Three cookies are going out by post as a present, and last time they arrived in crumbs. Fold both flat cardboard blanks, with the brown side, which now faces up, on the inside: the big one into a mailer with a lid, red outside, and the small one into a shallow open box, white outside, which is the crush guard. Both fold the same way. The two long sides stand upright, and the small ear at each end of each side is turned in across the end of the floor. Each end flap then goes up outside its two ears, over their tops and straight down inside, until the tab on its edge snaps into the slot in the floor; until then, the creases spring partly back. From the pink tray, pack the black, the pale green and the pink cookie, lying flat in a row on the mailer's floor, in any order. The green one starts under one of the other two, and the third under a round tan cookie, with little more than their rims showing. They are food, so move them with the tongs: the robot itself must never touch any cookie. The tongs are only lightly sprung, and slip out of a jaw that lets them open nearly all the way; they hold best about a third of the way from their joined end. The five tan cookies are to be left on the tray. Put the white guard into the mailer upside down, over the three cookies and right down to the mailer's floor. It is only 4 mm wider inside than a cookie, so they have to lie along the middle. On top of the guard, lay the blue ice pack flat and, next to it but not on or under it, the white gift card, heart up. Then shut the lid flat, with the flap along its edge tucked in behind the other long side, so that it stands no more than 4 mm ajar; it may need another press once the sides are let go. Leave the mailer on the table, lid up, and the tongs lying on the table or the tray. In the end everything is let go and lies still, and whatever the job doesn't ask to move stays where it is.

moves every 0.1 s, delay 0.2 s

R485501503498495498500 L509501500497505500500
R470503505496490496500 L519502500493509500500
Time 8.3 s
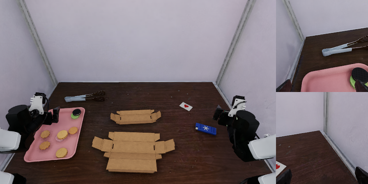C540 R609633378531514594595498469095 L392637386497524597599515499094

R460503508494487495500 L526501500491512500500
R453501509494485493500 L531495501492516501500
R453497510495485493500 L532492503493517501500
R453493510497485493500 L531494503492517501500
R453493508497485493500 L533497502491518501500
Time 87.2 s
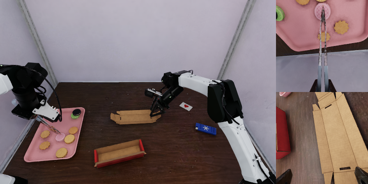C540 R518653389430566472509547588094 L394625358471593521473513405016

L503502510499510504500
L503504510498507503500
L502507510497505503500
L503509511496504503500
L503507511497504503500
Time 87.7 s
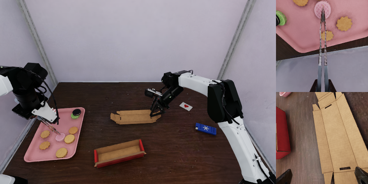C540 R518653389430566472509547588094 L394625359471593524463512408016

L503503510498504503518
L503500509500504502518
L503498508501504502514
L503497508501504502500
L503498508501504502500
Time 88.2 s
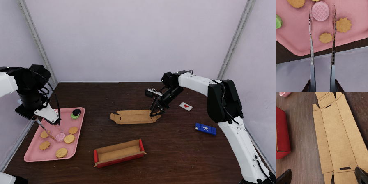C540 R518653389430566472509547588094 L394628360470593520462508408032

L502498507500504502500
L501497506
L500496505
L500496503
L500498501
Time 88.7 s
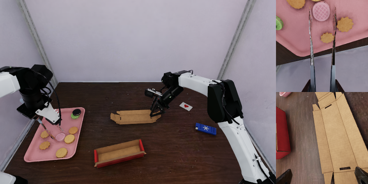C540 R518653389430566472509547588094 L395628362469593521459507409033

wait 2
L502503500
L504505500499499501500
L504508501497499501500
L503511502496499501500
L500511503496498500500
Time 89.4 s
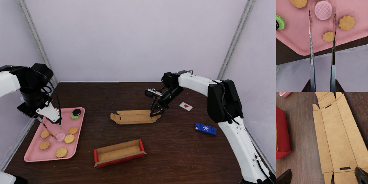C540 R518653389430566472509547588094 L395628363469592522457507410033

L500509503497497500500
L500507504498497500500
L500507504498497500500
L499505502498497500500
L499503501499497500500
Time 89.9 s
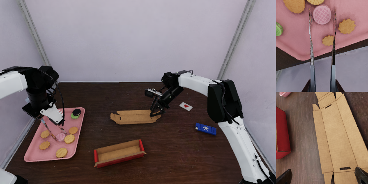C540 R518653389430566472509547588094 L397632364468593517456502410033

L499501500500497500494
L499500499500497500494
L499501498
L499501498
L499501498
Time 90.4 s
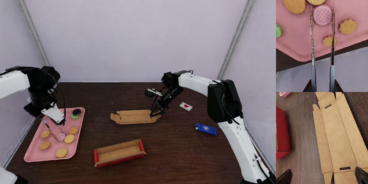C540 R518653389430566472509547588094 L397632365468593516456500410030

L499501498
L499501498
hold
hold
hold
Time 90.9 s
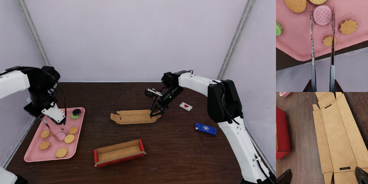C540 R518653389430566472509547588094 L397632365467593516458501409030

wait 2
L507481498500501500500
L515462497500502499500
L529458495501506499500
L539466490500510499500
L542483482497513500500
L527492483496509500500
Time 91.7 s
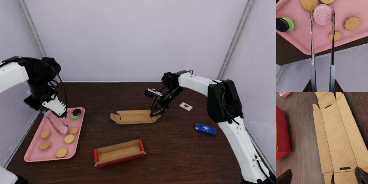C540 R518653389430566472509547588094 L402623367469593521455506411030

L527490487498509500500
L530487490500509499500
L540484490501512499500
L532489491500510499500
L530492491499509499500
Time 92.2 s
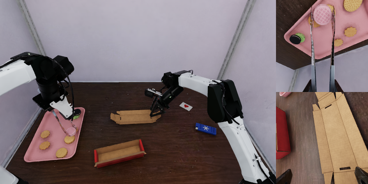C540 R518653389430566472509547588094 L418617363474593526441505420030

L530494491499509500500
L540492490500512499500
L532494492500510499500
L531496492500509499500
L531498492500509499500
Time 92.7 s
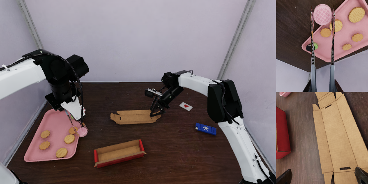C540 R518653389430566472509547588094 L431615361478593530430506429030

L541498491500512499500
L533499492500510499500
L533498493501510499500
L533498493501510499500
L542497493502512498500
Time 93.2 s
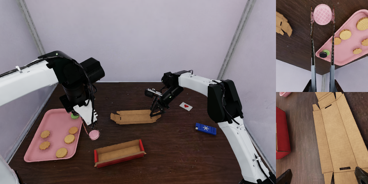C540 R518653389430566472509547588094 L445615358483593533421507439030

L534498493501510498500
L533498494501510499500
L534497494501510498500
L543496494502513498500
L534498493501511499500
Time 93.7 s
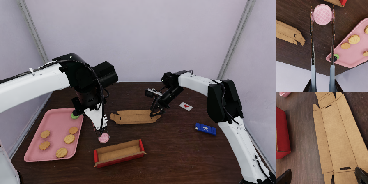C540 R518653389430566472509547588094 L457615356488593535414508449030

L534498493501512499500
L535497494501512499500
L540496494502514499500
L534497493501513499500
L528500492501512500500
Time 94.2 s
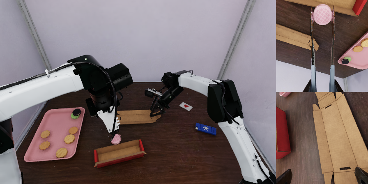C540 R518653389430566472509547588094 L471615354494592538409511459030

L522500494501509500500
L521499496501508499500
L521500496501508499500
L518500496501508500500
L513498497501506500500
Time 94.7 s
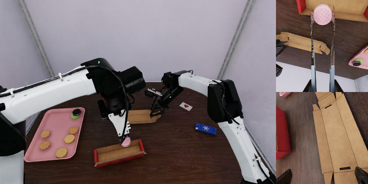C540 R518653389430566472509547588094 L481616352498592539406511469030

L510499499501505499500
L507502499501504499500
L506504498501504500500
L508507498501503500500
L508509497500503500500
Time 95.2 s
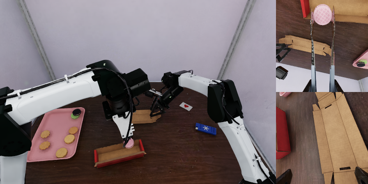C540 R518653389430566472509547588094 L485616351499592539405511472030

L506509498500503500500
L504508498
L503507498
L503505498
L503504498
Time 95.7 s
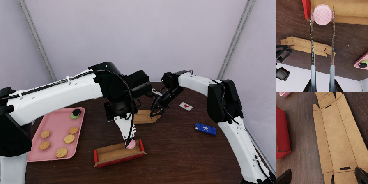C540 R518653389430566472509547588094 L486618351500592539405512473030

L502504498
L502502498
L502500499
L501498499
L501497499
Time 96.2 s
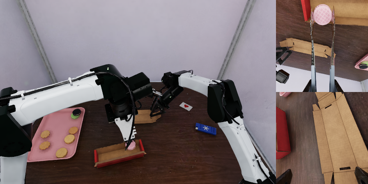C540 R518653389430566472509547588094 L486619351500592539404511474030

L500497499
L499497499
L499497499
L499497500
L499497500
L499497500
L499497499
L499498499
L499498499
L499498499
L499498499
L500498499
hold
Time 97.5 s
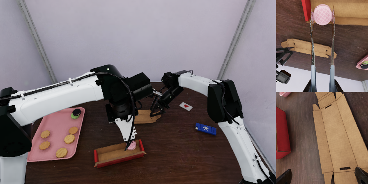C540 R518653389430566472509547588094 L487619351501592539404511475030

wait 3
L501506500499500502500
L503512501499500503500
L505518502498500505500
L506523503497500506500
L507527503497500507500
L507525503497500506500
L506521502498500505500
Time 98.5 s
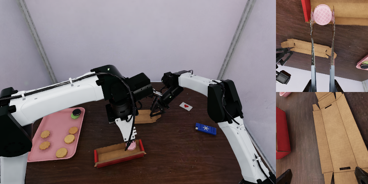C540 R518653389430566472509547588094 L487620351500592539404510475030

L506518502498500504500
L506518503498500504500
L507520503498500505500
L507521504498500505500
L507519503498500504500
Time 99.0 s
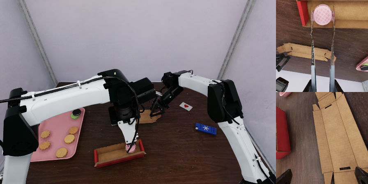C540 R518653389430566472509547588094 L488625351496593537403506475030

L505516503498500503500
L505513502
L504511502
L504511502
L504511502
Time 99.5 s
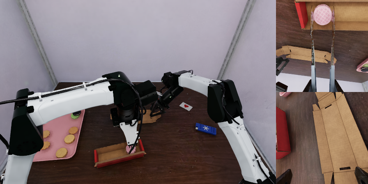C540 R518653389430566472509547588094 L489627351495593536403504475030

L504511502
L504511501
L502507501
L501502501
hold
L501498500
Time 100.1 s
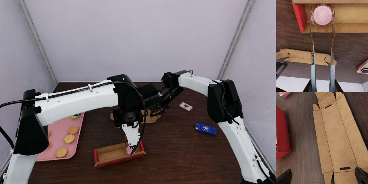C540 R518653389430566472509547588094 L490630352492593535403502475030

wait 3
L500501500
L500502501500500501500
L501506501499500502500
L501509501
L502509501
L501508500
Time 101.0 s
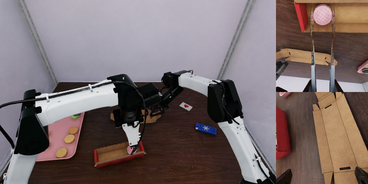C540 R518653389430566472509547588094 L490630352493593536403502475030

L500506500499500502504
L500505500
L500504500
L500504500
L500503500
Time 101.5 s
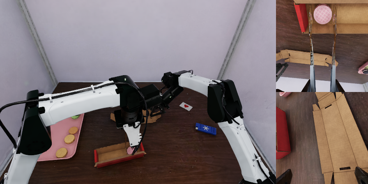C540 R518653389430566472509547588094 L491631352492593535403501475033

L499501499
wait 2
L497493499501500499500
L495486498502500497500
L492474496503500495500
L489463494504500492500
L487456493505500490500
L485455493505500490500
L488468494504500493476
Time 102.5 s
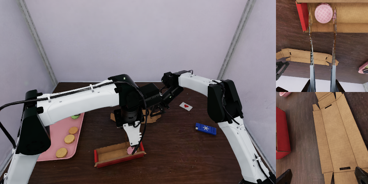C540 R518653389430566472509547588094 L490629352494593536403504475034

L492483496502500496476
L494495496500500499483
L494498497500500500494
L494498497500500500494
L494498497500500500495
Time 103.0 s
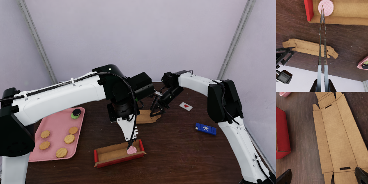C540 R518653389430566472509547588094 L488619351501592539404512475016

L482496506500496500505
L472493515501493499500
L463491521501490498500
L458492529501487498500
L459494532501486498500
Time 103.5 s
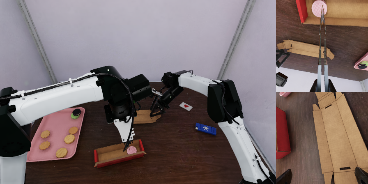C540 R518653389430566472509547588094 L483620351497592538404509473016

L462497530501487498500
L462499529501488499500
L461498529501488499500
L462496529502488498500
L462496529502488498500
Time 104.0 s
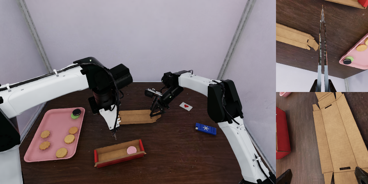C540 R518653389430566472509547588094 L467619361490593536410507456016

L461497529502488498500
L461497529502488499500
L461498529502488499500
L461497529501488499500
L461497528501489499500
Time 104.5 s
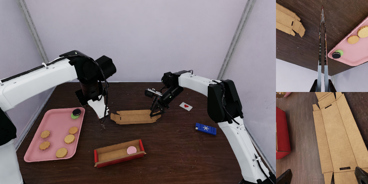C540 R518653389430566472509547588094 L451619371484592534419507442016

L460497529501488499500
L461497530502488499500
L462497530502489499500
L463498531501489500500
L462500533500488500500
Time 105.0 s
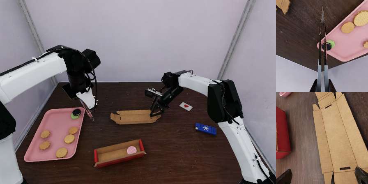C540 R518653389430566472509547588094 L435618380478592531429507430016

L462503533499488501500
L460504530498488501500
L459504528498488501500
L459503527498488501500
L471503519498492501500
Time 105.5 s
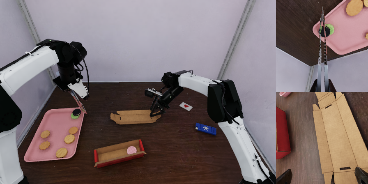C540 R518653389430566472509547588094 L419617392473592529443509418016

L474506517498493501500
L477507515498494501500
L476506518498494501500
L478506516499495501500
L483511512498497501500
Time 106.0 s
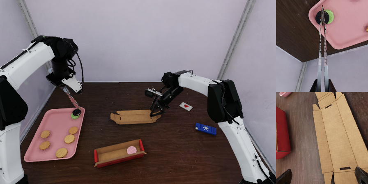C540 R518653389430566472509547588094 L409617398471592525451508413016

L488514508
L490515508
L491518508
L493519509498498500500
L495519510498499500500
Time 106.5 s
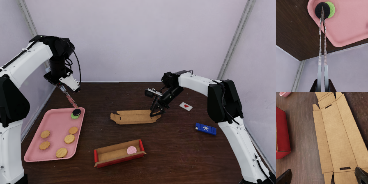C540 R518653389430566472509547588094 L406618399470592524453507412016

L496518511498499500500
L495519511
L495517510498499501518
L495514509498499501518
L494512508499498500514
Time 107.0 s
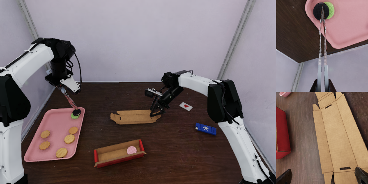C540 R518653389430566472509547588094 L406621400469593522453505412018

L495511508
L495510507
L494509507
L495508507
L497506506
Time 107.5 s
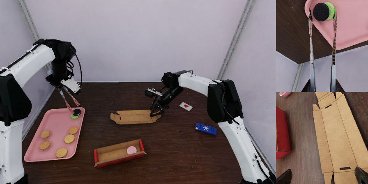C540 R518653389430566472509547588094 L405623401469593521453504412033

L499502504
L501498502
L501496501
L501496500
L501496500
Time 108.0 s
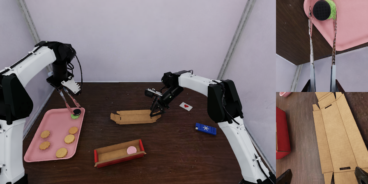C540 R518653389430566472509547588094 L404625402469593520454503411033

L501496500
L501496500
L500497499
L500498499
L500498499
L500498499
L500499499
L500499498
hold
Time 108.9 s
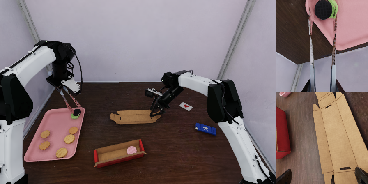C540 R518653389430566472509547588094 L404625403469593521454505411033

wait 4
L501502498499501500500
L502504498498501500500
L502504498
L502503498
L502506499
L502509500497500500500
L502511501
L502514501496500500500
L503516503496501501500
L502518503496501501500
L503517503496501501500
L502515502496500500500
L503514501496500500494
L503514502496500500494
L502513502497501501495
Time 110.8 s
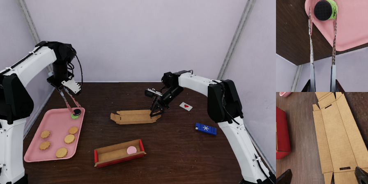C540 R518653389430566472509547588094 L404626403469593520454503411032

L502511502
L502510501
L502510501
L502509501
L502509500
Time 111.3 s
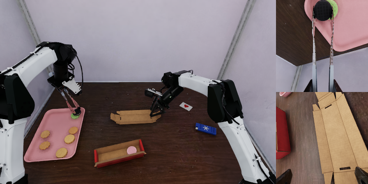C540 R518653389430566472509547588094 L404627403468593519454503411028

L502508499
L502507497497500498500
L502505497497500498500
L501500496
L500493497
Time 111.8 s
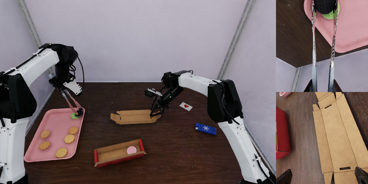C540 R518653389430566472509547588094 L405631404469594516454500411028

L498490499
L498490499503500501500
L497490500503500501500
L498490500503500501500
L499490501503500501500
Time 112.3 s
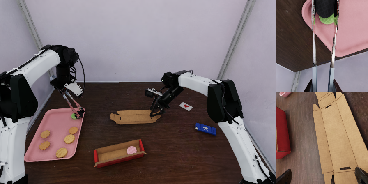C540 R518653389430566472509547588094 L405632403470594514454499411028

L499490501503500501500
L499492501
L498495501
L498497501
L499499501
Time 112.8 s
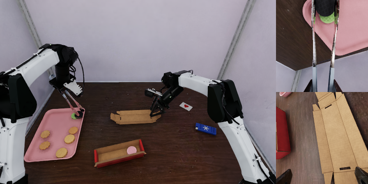C540 R518653389430566472509547588094 L405630403470594516454500411028

hold
hold
hold
hold
L500490501
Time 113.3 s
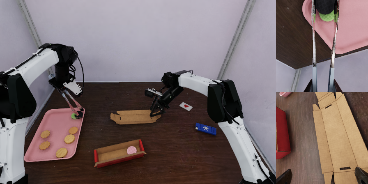C540 R518653389430566472509547588094 L405629403469594517454500411028

L500479501501500499500
L503486509502496493500
L505505514501493487500
L508529518497490481482
L509544522495488476482
